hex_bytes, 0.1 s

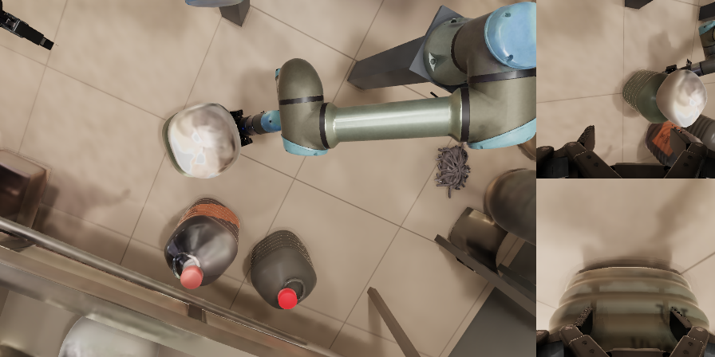R -87 1416 -113, -54 83 -17, 30 0 -95, 88. L -523 894 150, 29 89 -34, 83 -42 -38, 87. Camera 1531, 4 97 -22, 100 -5 0

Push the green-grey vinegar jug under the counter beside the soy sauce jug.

7E68007FD7FF80A802000800800800800800800019
